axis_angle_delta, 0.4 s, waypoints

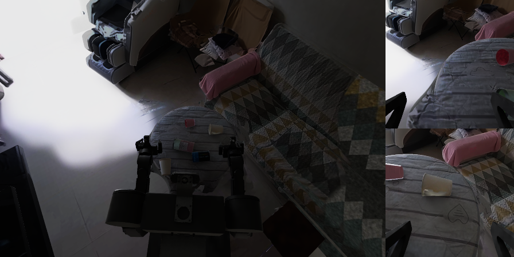R 440 -221 163, 87 9 -48, 12 -99 3, 93. L 437 238 168, 92 1 -39, 0 -100 -2, 99. Camera -105 -36 1234, 51 3 -86, 4 -100 0

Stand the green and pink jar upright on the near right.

right position: 1.1 8.2 -0.2; rotation: -0.43 0.41 0.80 26.9; gripper: 9.2
left position: 0.0 0.0 0.0; rotation: 0.00 1.00 0.02 0.1
